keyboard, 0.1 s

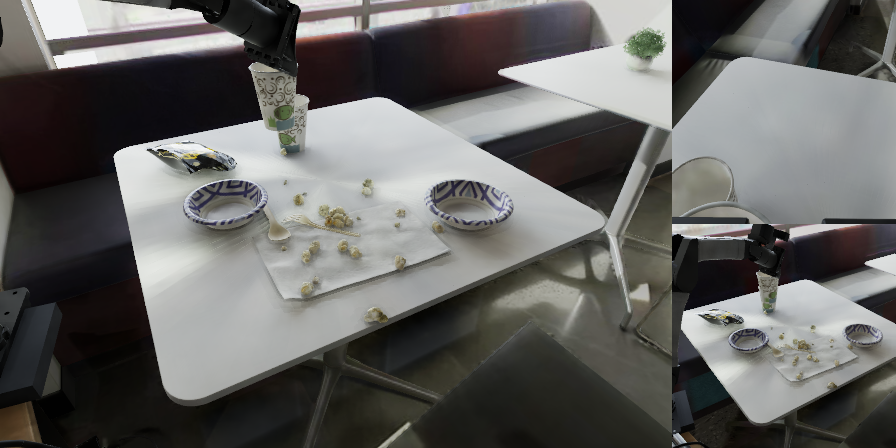R -84 222 783, 52 48 71, 76 11 -64, 5. Camera 443, -1 58 82, 100 2 0

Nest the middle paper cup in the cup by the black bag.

> a3 r1 w3 x2
